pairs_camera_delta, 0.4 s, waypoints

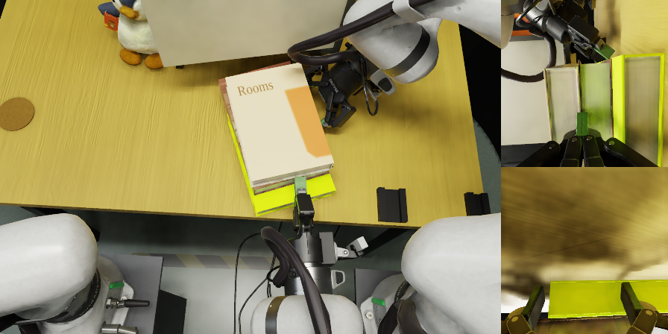R 129 -125 956, -59 52 61, 41 85 -33, 90. L 101 34 826, -3 -94 35, 0 35 94, 1. Camera 863, 0 -35 -94

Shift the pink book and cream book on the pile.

R: position x=+1 y=+1 z=+0 rotation rx=+0.1 ry=+0.3 rz=+0.3 | L: position x=-4 y=-15 z=+6 rotation rx=+0.2 ry=-0.6 rz=+0.0 grip=+1
